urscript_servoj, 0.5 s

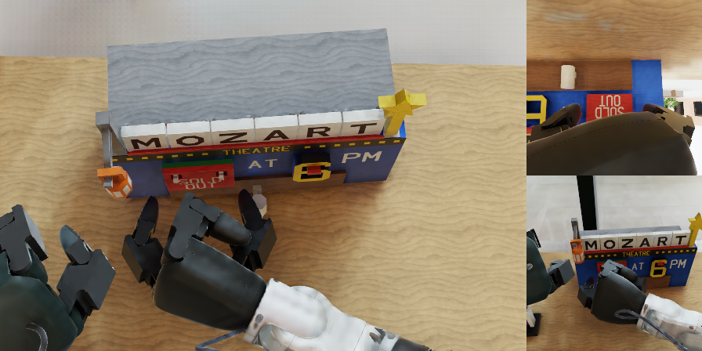R joints -54 -30 79 3 -100 23 -5, 346 53 152, 87 10 -49, -10 99 1, 70, tips -30 36 126, -32 116 125, -58 39 54. L joints -59 105 -70 -33 56 4 35, 292 164 251, 81 7 -58, 8 -100 -1, 35, tips 14 57 127, 14 96 125, 46 35 50. Camera 144 -8 880, 31 0 -95, 2 -100 0
servoj([-0.9375, -0.5269, 1.3734, 0.0580, -1.7458, 0.4069, -0.0899]) # right
rq_move(69) # right
set_thumb([-0.030, 0.036, 0.126]) # right
set_index([-0.032, 0.116, 0.125]) # right
set_middle([-0.058, 0.039, 0.054]) # right
servoj([-1.0227, 1.8328, -1.2159, -0.5768, 0.9728, 0.0669, 0.6075]) # left
rq_move(160) # left
set_thumb([0.014, 0.057, 0.127]) # left
set_index([0.014, 0.096, 0.125]) # left
set_middle([0.046, 0.035, 0.050]) # left

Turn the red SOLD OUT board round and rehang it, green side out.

servoj([-0.9664, -0.4685, 1.3919, 0.2272, -1.6757, 0.4320, -0.1952]) # right
rq_move(54) # right
rq_move(146) # left
set_thumb([0.014, 0.058, 0.126]) # left
